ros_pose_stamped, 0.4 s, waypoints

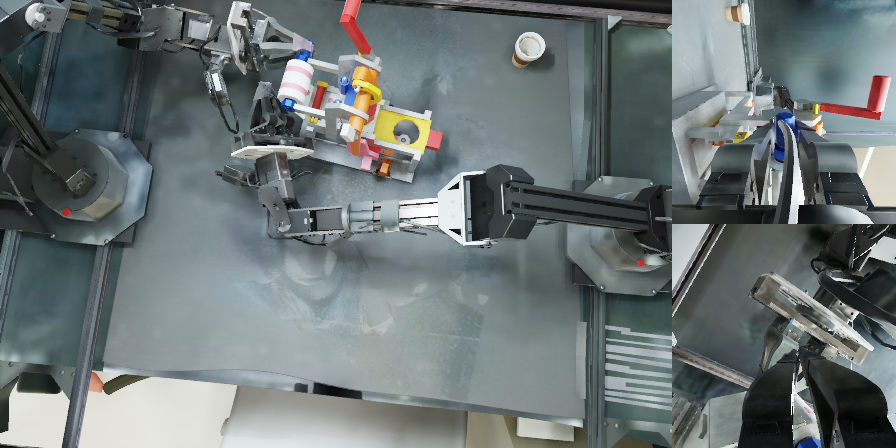R 162 165 134, 95 30 10, -26 59 76, 0. L 218 103 162, -15 -99 -1, 1 -1 100, 11. Camera -196 22 919, 19 1 -98, 9 -100 1
right_pose: {position: {x: 0.1616, y: 0.1653, z: 0.1344}, orientation: {x: 0.188, y: 0.645, z: 0.410, w: 0.617}}
right_gripper: {position: 0.0000}
left_pose: {position: {x: 0.2184, y: 0.1034, z: 0.1617}, orientation: {x: 0.709, y: -0.050, z: -0.054, w: 0.702}}
left_gripper: {position: 0.0115}

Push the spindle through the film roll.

right_pose: {position: {x: 0.1616, y: 0.1652, z: 0.1344}, orientation: {x: 0.189, y: 0.645, z: 0.411, w: 0.616}}
left_pose: {position: {x: 0.2112, y: 0.1040, z: 0.1644}, orientation: {x: 0.708, y: -0.053, z: -0.055, w: 0.702}}
left_gripper: {position: 0.0087}
